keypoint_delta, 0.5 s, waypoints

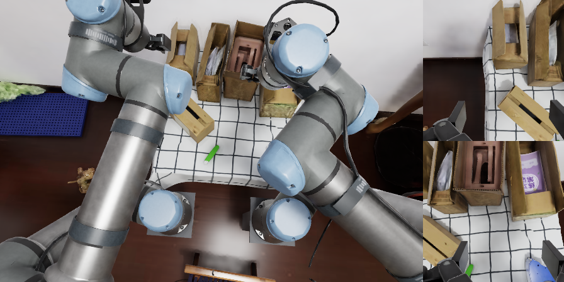R 146 583 371, 4 91 41, 99 3 -16, 78. L -177 568 464, 3 90 43, 100 0 -8, 88. Camera 966, 0 95 32, 100 0 0

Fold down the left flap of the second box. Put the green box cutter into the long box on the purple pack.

R421616461515510468453522441 L523595636503513449512523450
